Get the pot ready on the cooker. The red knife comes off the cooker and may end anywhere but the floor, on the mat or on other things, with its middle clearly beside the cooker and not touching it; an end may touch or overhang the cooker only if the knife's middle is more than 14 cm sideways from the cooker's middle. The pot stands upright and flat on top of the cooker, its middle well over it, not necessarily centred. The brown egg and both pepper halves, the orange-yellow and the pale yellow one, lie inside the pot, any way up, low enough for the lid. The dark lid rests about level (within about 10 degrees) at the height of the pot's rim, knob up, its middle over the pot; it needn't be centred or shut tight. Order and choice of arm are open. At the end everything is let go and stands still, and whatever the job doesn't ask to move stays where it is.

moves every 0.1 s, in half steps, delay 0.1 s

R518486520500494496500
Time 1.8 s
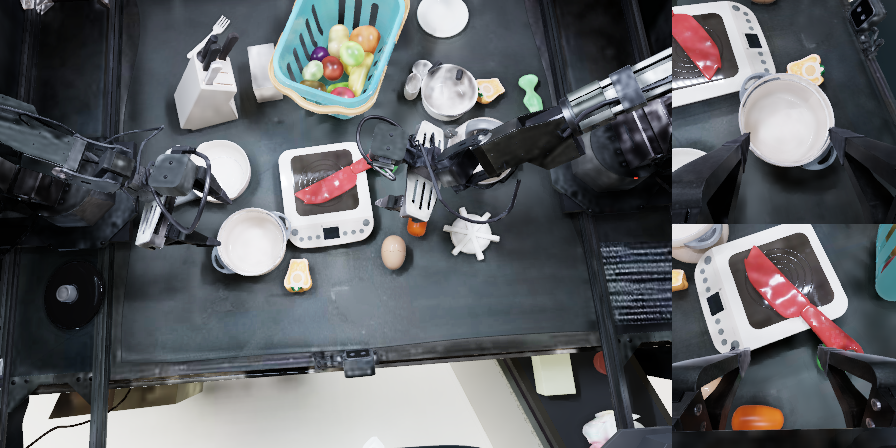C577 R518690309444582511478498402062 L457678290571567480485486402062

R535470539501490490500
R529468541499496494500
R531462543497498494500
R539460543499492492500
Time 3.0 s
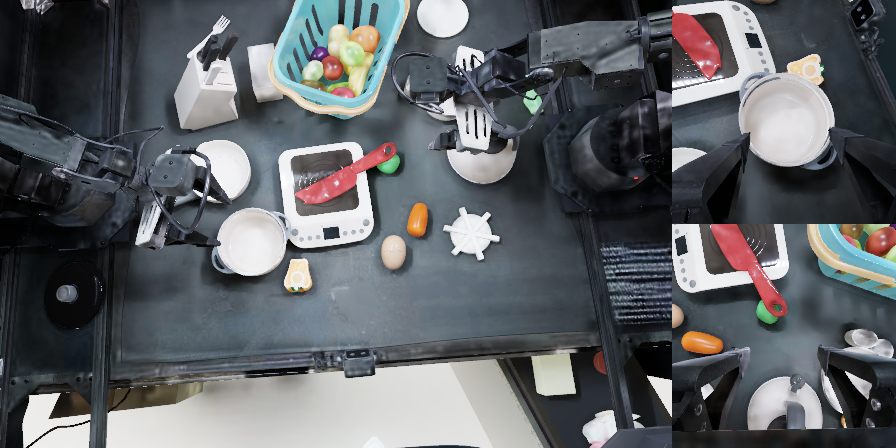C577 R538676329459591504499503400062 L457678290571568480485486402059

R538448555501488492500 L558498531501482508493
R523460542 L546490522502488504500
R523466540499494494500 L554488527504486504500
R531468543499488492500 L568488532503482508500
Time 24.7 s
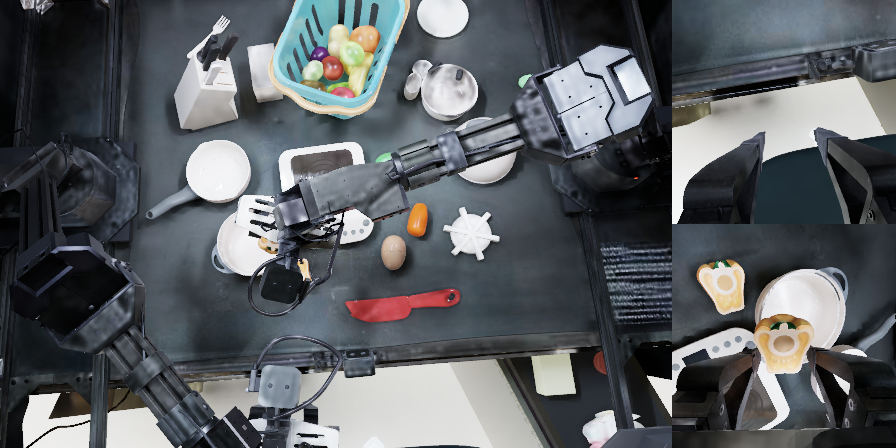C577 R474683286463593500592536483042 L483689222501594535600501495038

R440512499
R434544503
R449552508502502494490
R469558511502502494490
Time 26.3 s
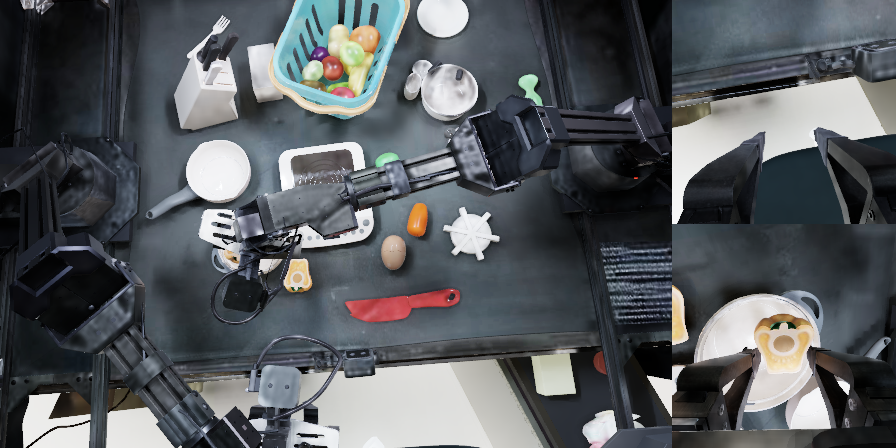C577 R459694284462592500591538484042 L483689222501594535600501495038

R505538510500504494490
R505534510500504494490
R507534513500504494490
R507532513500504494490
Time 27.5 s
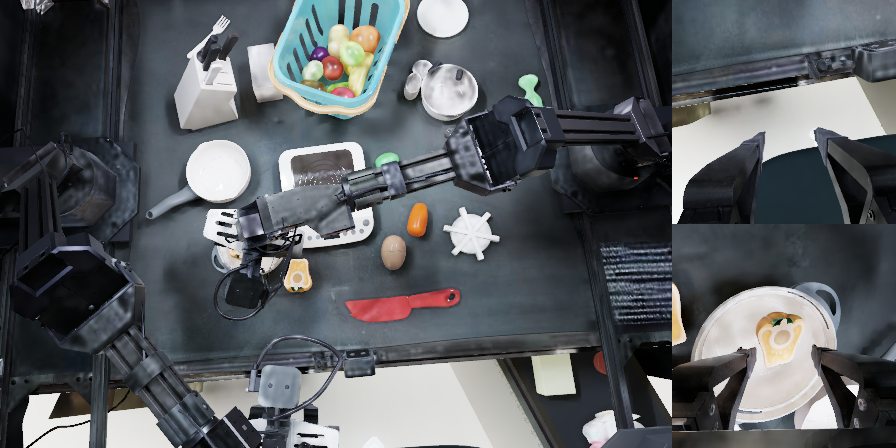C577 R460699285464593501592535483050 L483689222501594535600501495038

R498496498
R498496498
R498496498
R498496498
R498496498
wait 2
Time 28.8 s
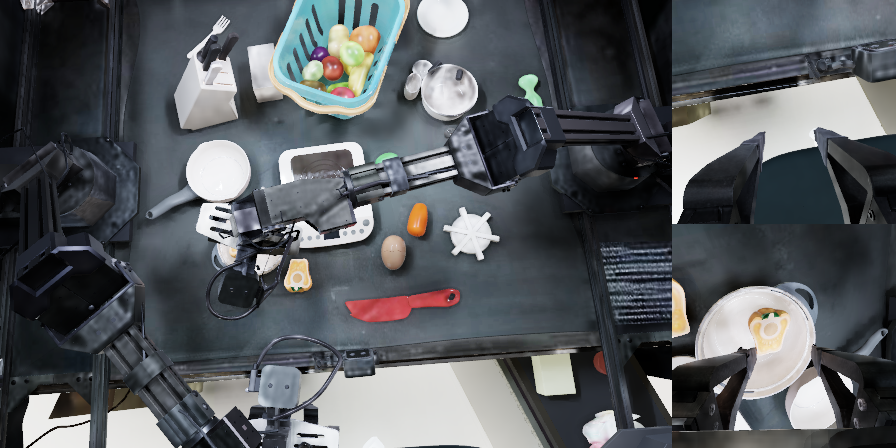C577 R460690285464593500592536482050 L483689222501594535600501495038

R514420499
R510440501
R536460503498496496500
R562480505497494492500
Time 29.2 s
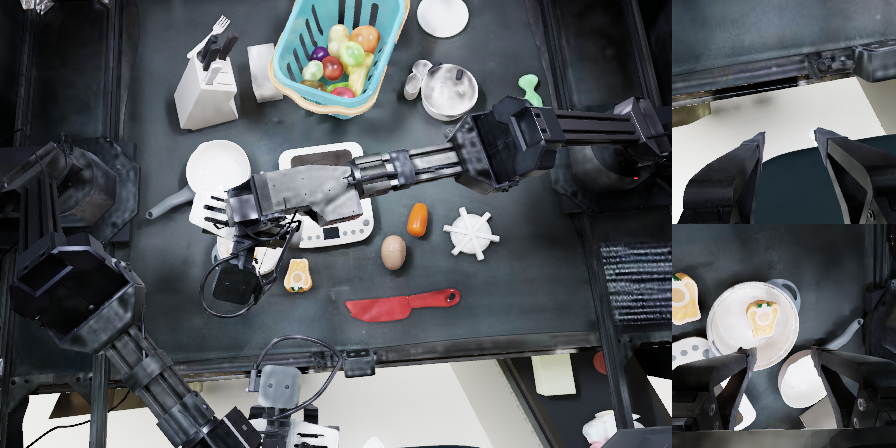C577 R462679286464593500592535482050 L483689222501594535600501495038

R580470507495494494500
R558468505496494498500
R560486507496496496500
R571504510497496492500
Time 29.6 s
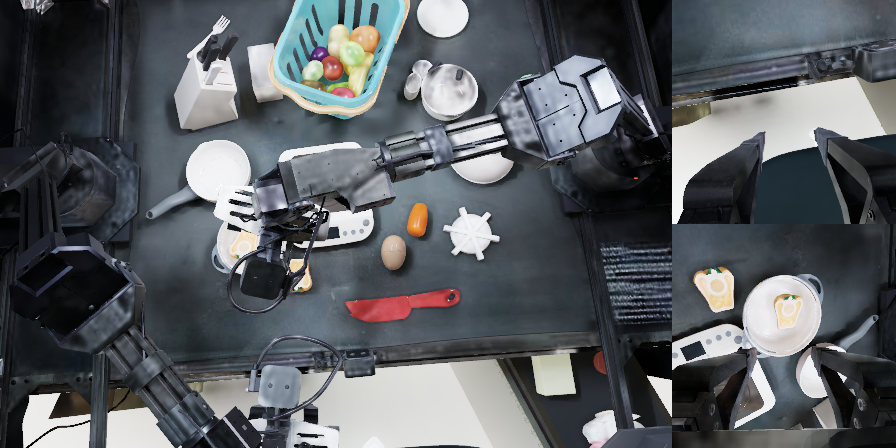C577 R472675286467594497593532483050 L483689222501594535600501495038

R583504511495494492500
R565502509496496496500
R565504511496496496500
R575506512497496494500
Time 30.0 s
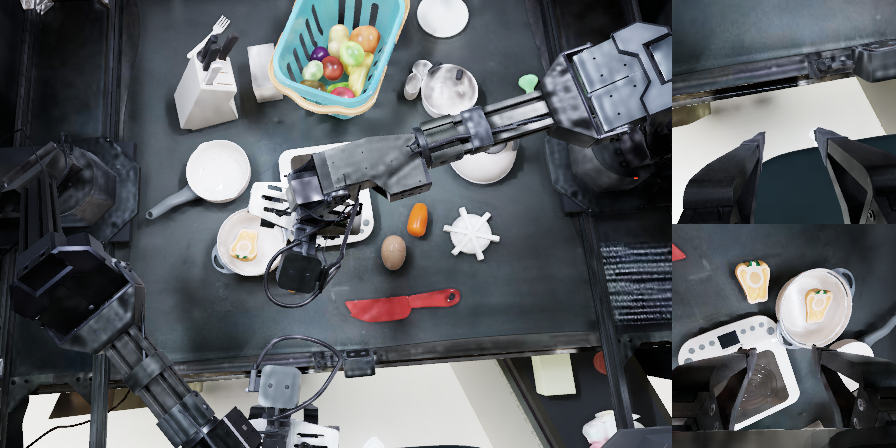C577 R484676287471595494595528485050 L483689222501594535600501495038

R585508513495494492500
R565508511497496494500
R567512514497496492500 L509492515500500500524
R577514514497496490500 L518484526500500500524
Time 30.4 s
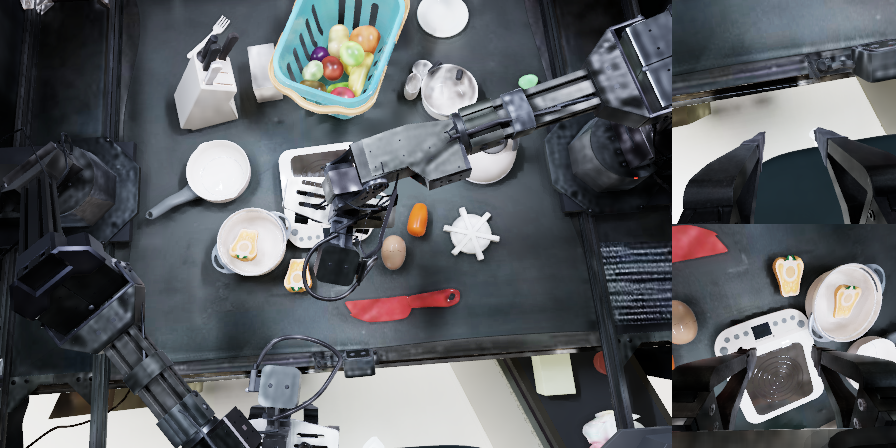C577 R496676288474596491596525487050 L483689223501594535600501494043

R587514515495496490500 L527472538498500500514
R567514514497496492500 L525470536
R567516512497496492500 L534476547
R577518512497496490500 L540486555
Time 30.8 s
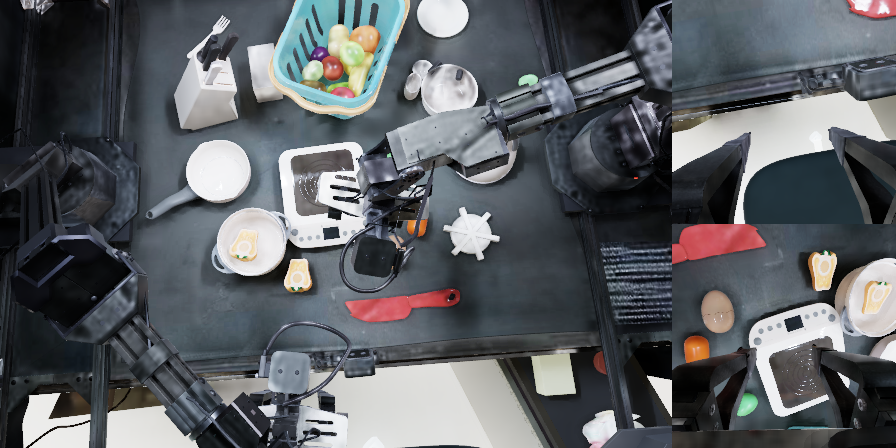C577 R508676290478597487597521488050 L486687228500594535600502494061

R587520515495496490500 L547488566
R567518514497496492500 L540488555
R569520514497498490500 L540488555
R579522513497496488500 L541490558
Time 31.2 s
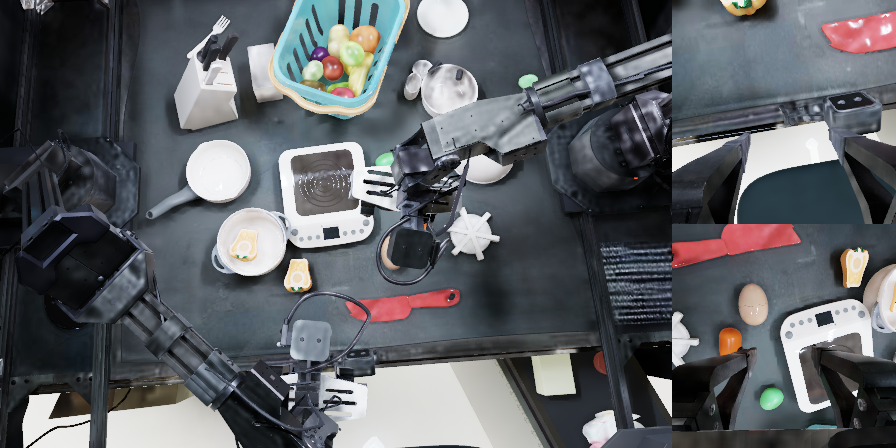C577 R520677291481597484598517490050 L493687237500594535600503494061

R591524514495494488500 L545490566
R569522512497496490500 L538490555
R569524512497498490500 L538490555
R581526513497496488500 L539492557
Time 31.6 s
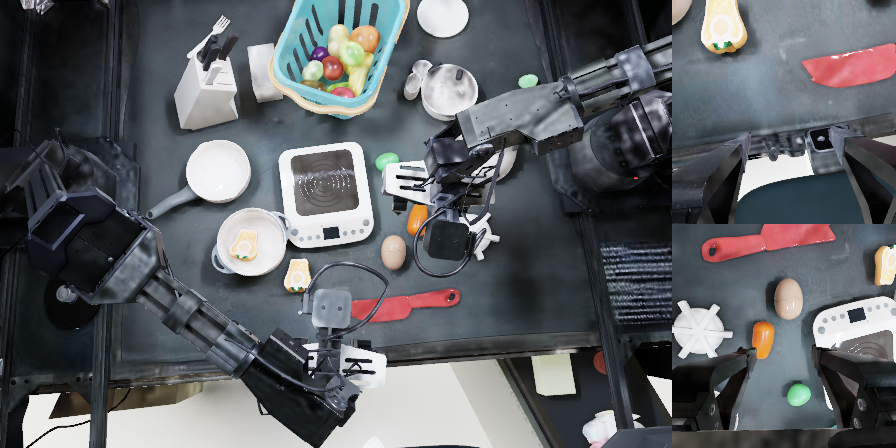C577 R532678293485597481599514492050 L499688246499594535600503494061

R591526514497494486500 L547490568500502496500
R569524512497496488500 L537490557
R573526512497496488500 L538488555
R583528513497496486500 L539488557
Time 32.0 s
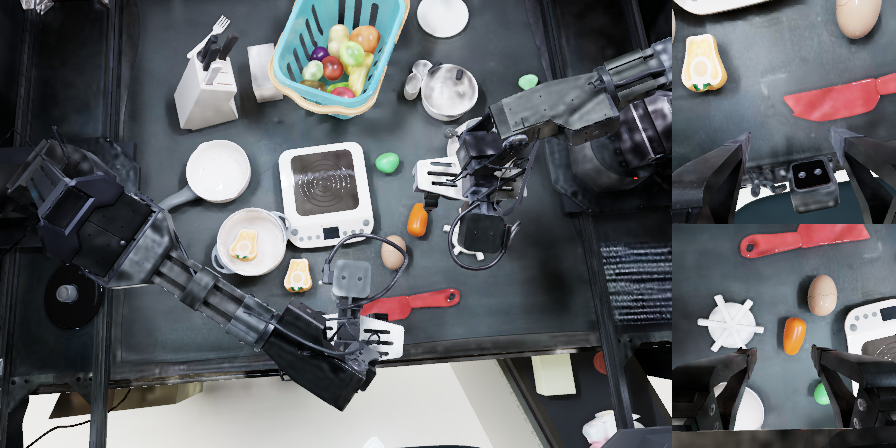C577 R544679294488597478599511494050 L505689256500593536600503493061

R593528514497496484500 L547490568
R573526510497496486500 L540490555
R563526509497496486500 L544492556
R557526509499498488500 L544496552
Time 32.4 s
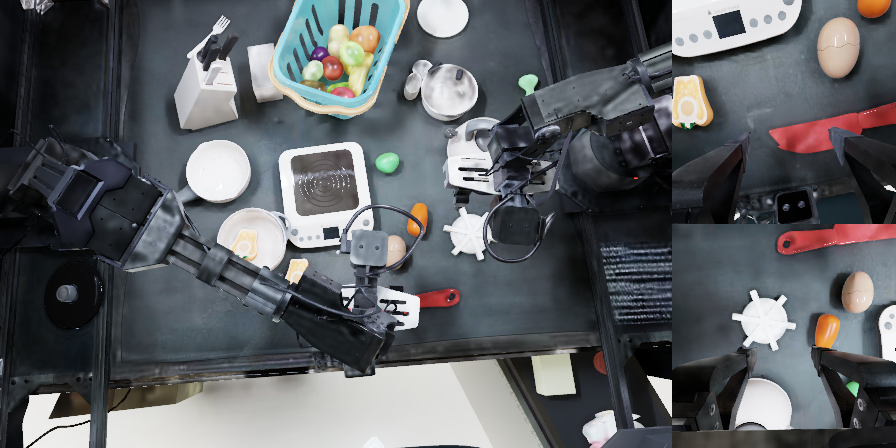C577 R555680295492597476600507496050 L511688266500593536600503493061

R555524509499498488500 L544500554
R548524506499496488500 L538502551
R538524505501496488500 L529502537
R526522506501498488500 L524502526
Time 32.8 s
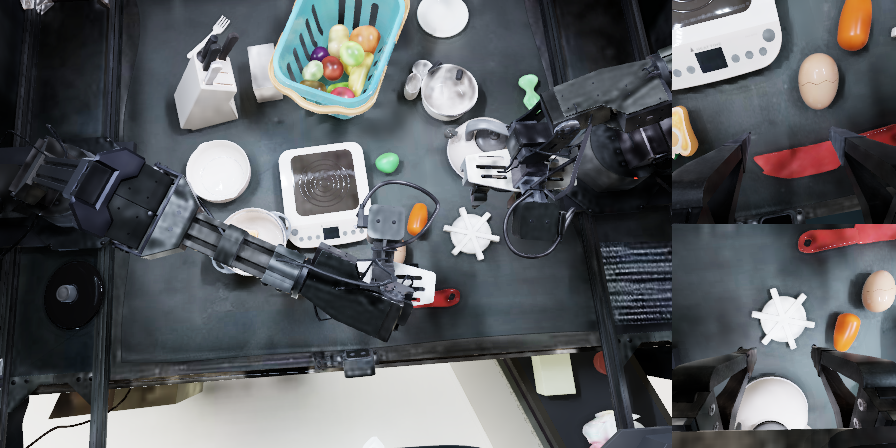C577 R562681296494596474600506497050 L516688274500594535600502493061

R520520504501498490500 L522502522
R516520503501500490500 L522502522
R516522505501500490500 L520500524
R516522503503500490500 L518498524
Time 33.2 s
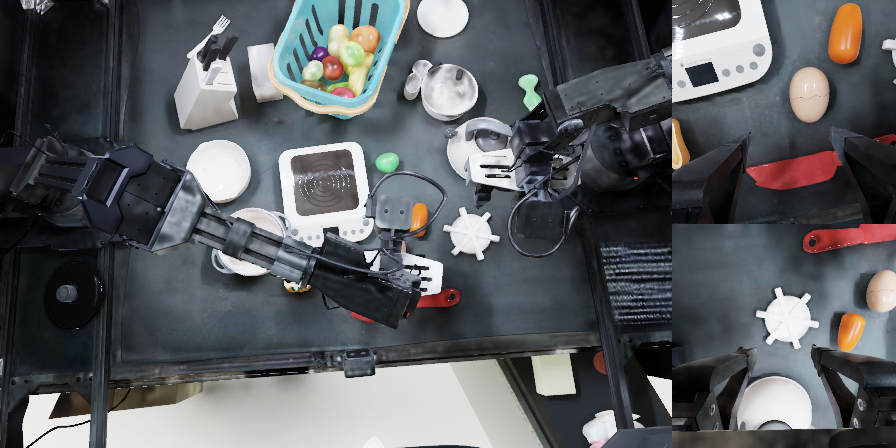C577 R563681296494596474600505497050 L519688277501594535600502493061

R514522503503500490500 L518498522
R512518503501498492500 L516500521
R508512503 L514500519
R504506500 L513500515
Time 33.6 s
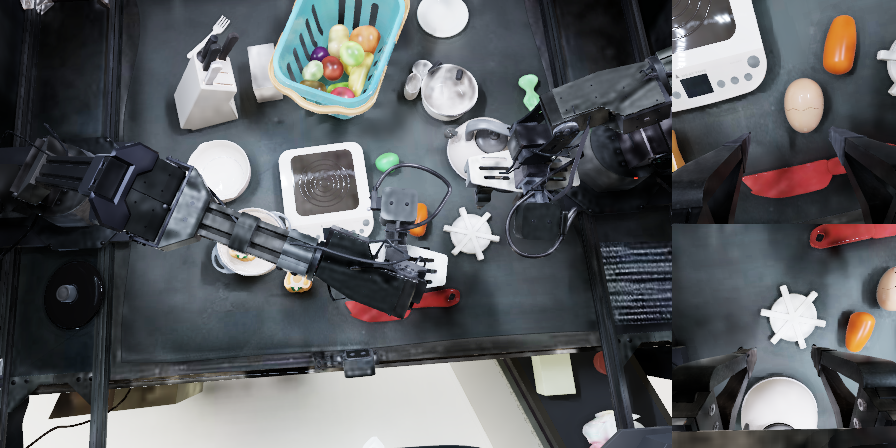C577 R564683296497597474600502497050 L520688279501594535600502493061

L509498509
L507498507
L507498507
L507498507
L506500504
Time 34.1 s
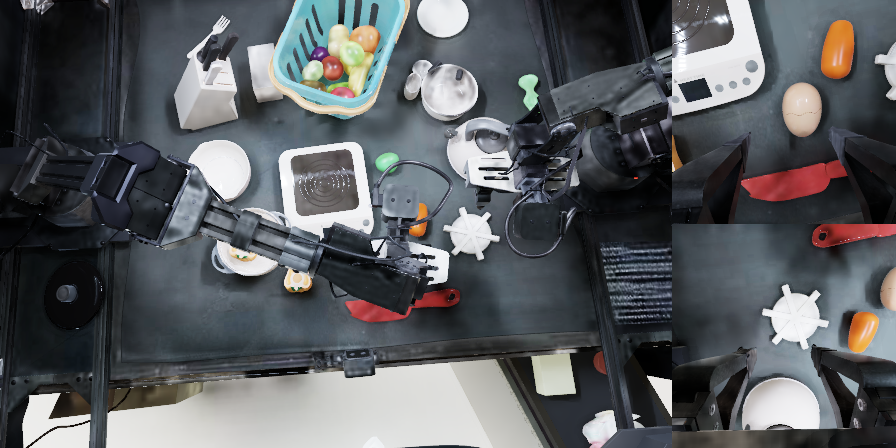C577 R565683296498597474600501497050 L521688280501594535600502493061

L506500502
L504498502
hold
hold
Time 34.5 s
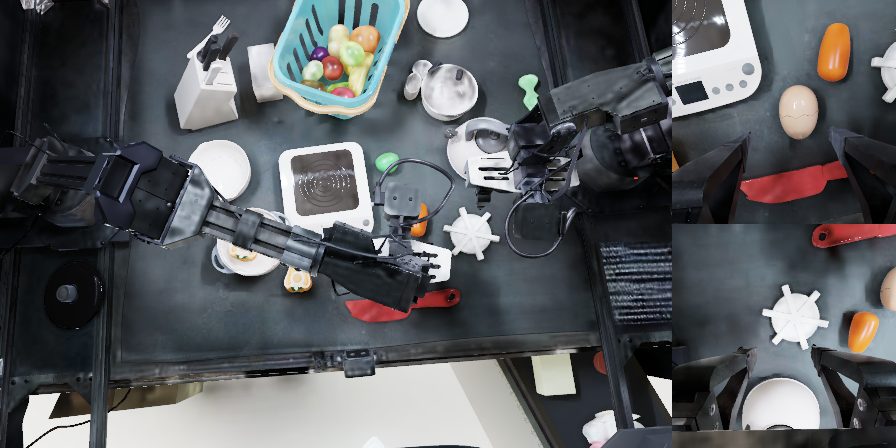C577 R565683296498597474600501497050 L522688281501594535600501493061

hold
L506506504488500501500
L510516505478500502500
L513528509466500503500
L513536511459500505500
L509540507470500504500
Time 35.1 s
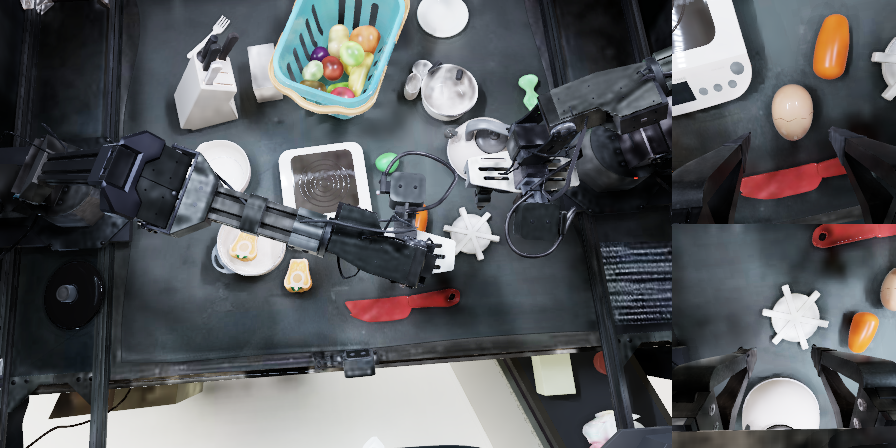C577 R565683296498597474600501497050 L524691282500598522600501492061

L506540504482498503500
L500540496490500503500
L495532490494502503500
L493528491
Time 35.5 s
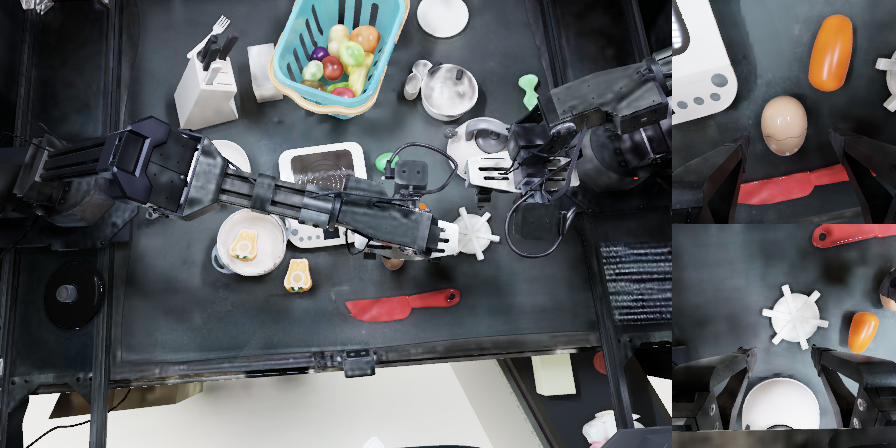C577 R565683296498597474600501497050 L526696284500599511600500493061

L493528493
L492530497
L492528497
L492528495
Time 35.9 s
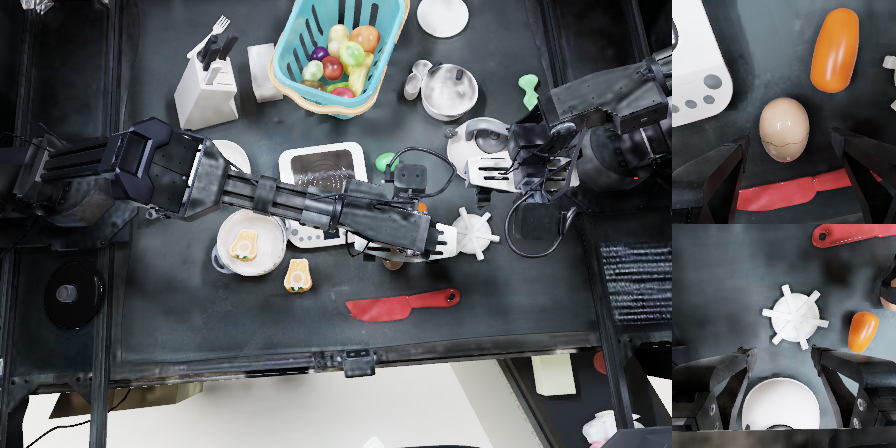C577 R565683296498597474600501497050 L526699283500600510600500492061

L492528497
L492524495
L492520497
L492516497
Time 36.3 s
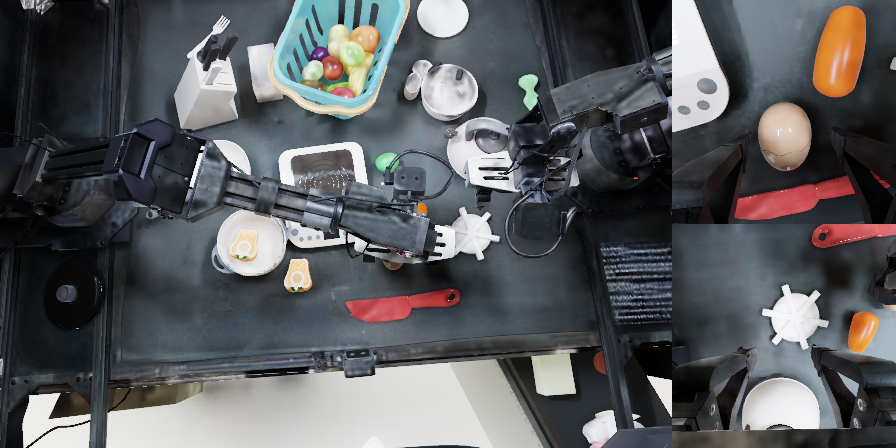C577 R565683297498597474600501497050 L526702283500600510600500492061

L490514495
L492510497
L492510497
L492510497
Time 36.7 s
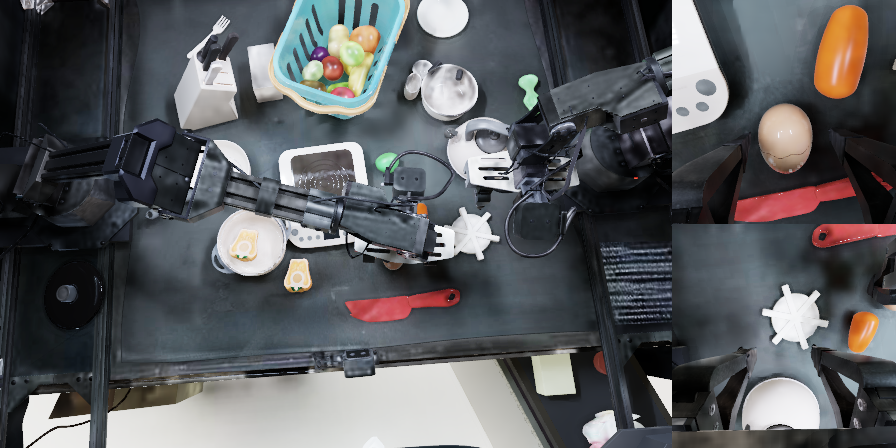C577 R565683297498597474600501497050 L526703283500600510600501492061

L494508498
L496504500
hold
L498502498500500500465
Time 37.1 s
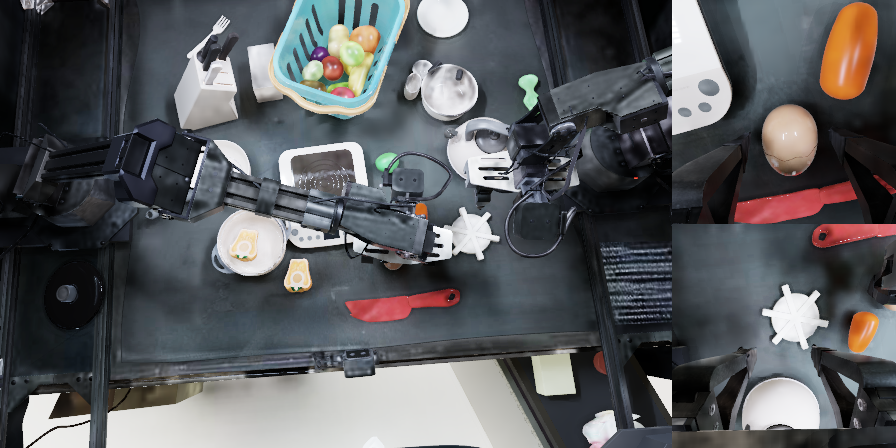C577 R565683297498597474600501497050 L525704283499600510600502492061

L500500500500500500465
L500500498500500500478
L500498500500500500488
L500498498500500500488
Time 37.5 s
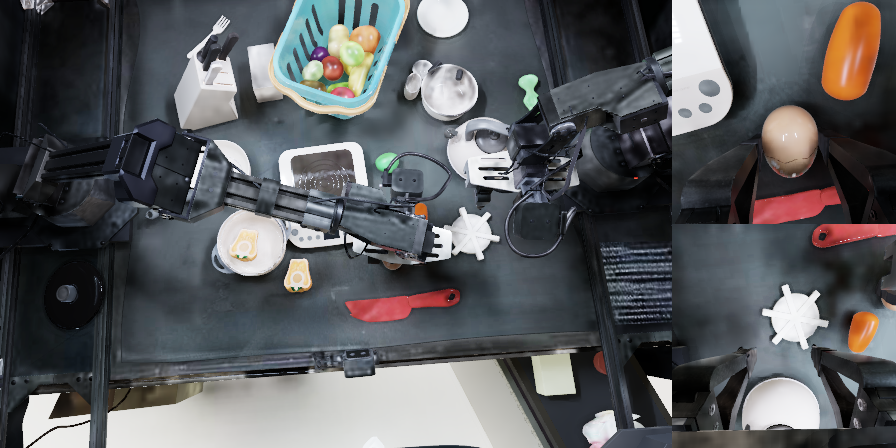C577 R565683297498597474600501497050 L525704283499600510600502492039

L500498498500500500488
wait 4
L498470500
L494440500
L468410497499502494490
L446390496497504490490
L426416494497506488490
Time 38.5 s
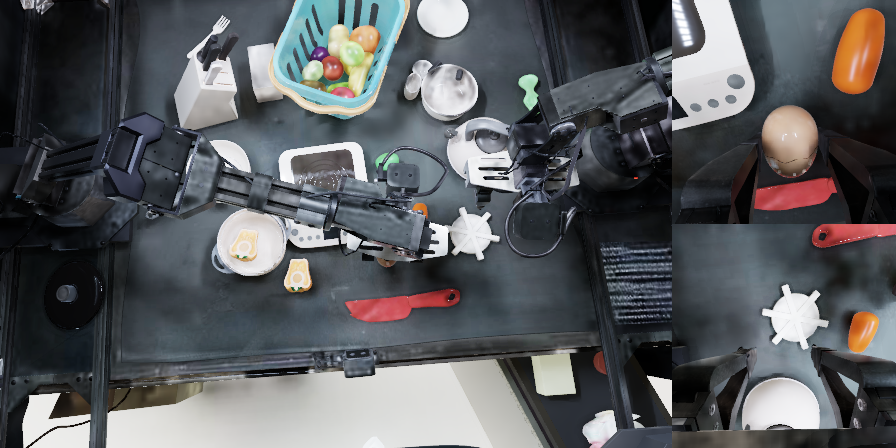C577 R565683297498597474600501497050 L521697284498599510600503492039

L417452489499506488490
L416474491499508488490
L414482491499508488490
L414486495499506490490
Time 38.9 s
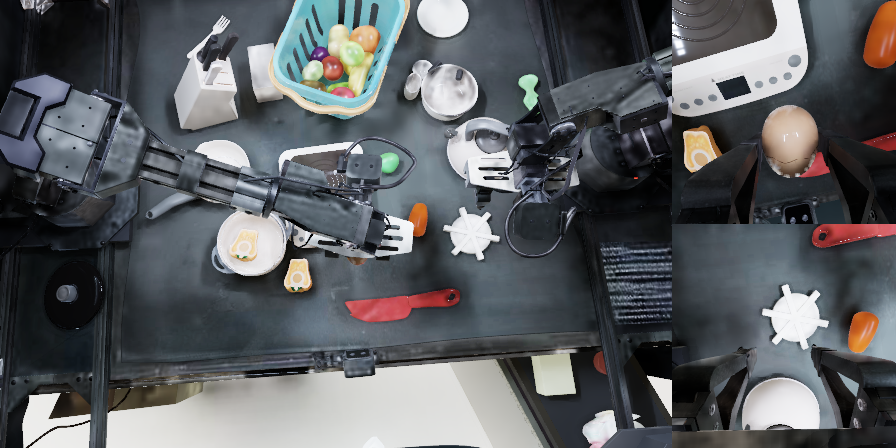C577 R565683297498597474600501497050 L508688283505600509599496489039

L414490495499506490490
L414492497499508492490
L414492497499508492490
L414494497501506492490
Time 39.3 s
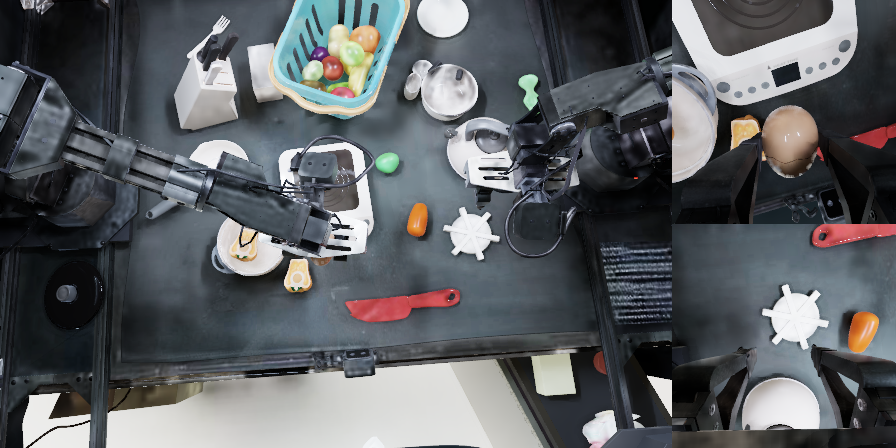C577 R565683297498597474600501497050 L493686282511599507599491486039

L416496497501506492490
L422500498500506494490
L434502497500506494490
L444502497500506496490
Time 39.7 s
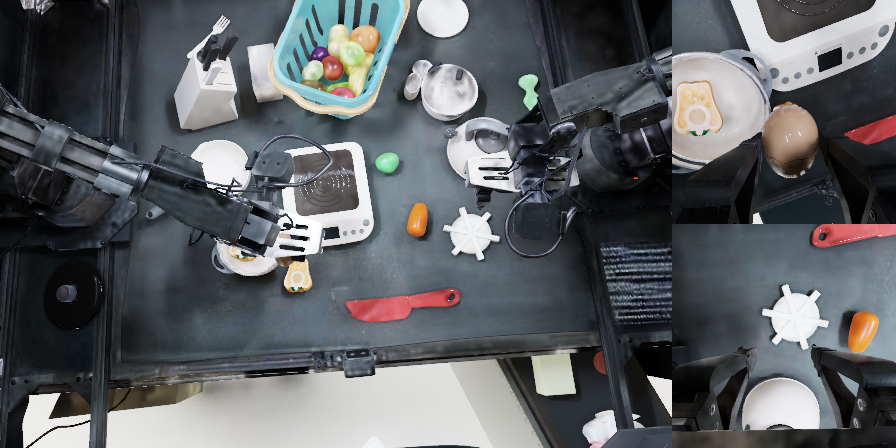C577 R565683297498597474600501497050 L480684282516599506598485484039

L458504499
L464506499500504498490
L468508499
L472508500
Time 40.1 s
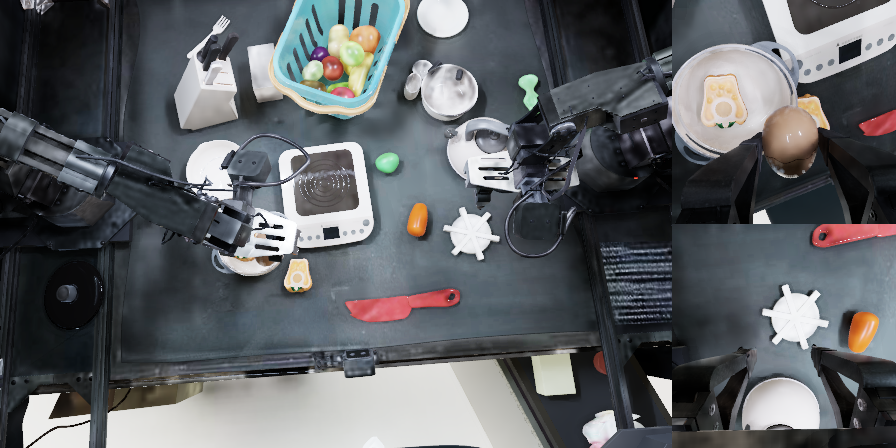C577 R565683297498597474600501497050 L474683282519598505597483483039

L474510500
L476508500502504500490
L476508498
L476508500
